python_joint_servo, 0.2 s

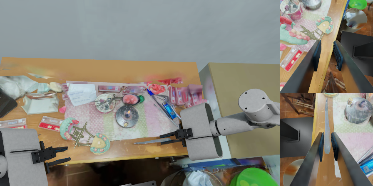R joints 10 89 -67 -70 28 -29 71, 450 -197 77, 4 59 -81, 100 -6 1, 14. L joints -123 -78 138 -104 -48 82 20, 452 130 113, 11 -57 -81, -98 -19 0, 23. Camera 382 29 733, 35 -23 -91, -18 -97 18
right.servo_j([0.170, 1.553, -1.175, -1.220, 0.491, -0.510, 1.245])
right.gripper.move(0.014)
left.servo_j([-2.151, -1.365, 2.414, -1.816, -0.842, 1.431, 0.344])
left.gripper.move(0.023)

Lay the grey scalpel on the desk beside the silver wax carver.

right.servo_j([0.161, 1.619, -1.179, -1.150, 0.474, -0.563, 1.281])
right.gripper.move(0.008)
left.servo_j([-2.195, -1.498, 2.488, -1.724, -0.803, 1.420, 0.334])
left.gripper.move(0.024)
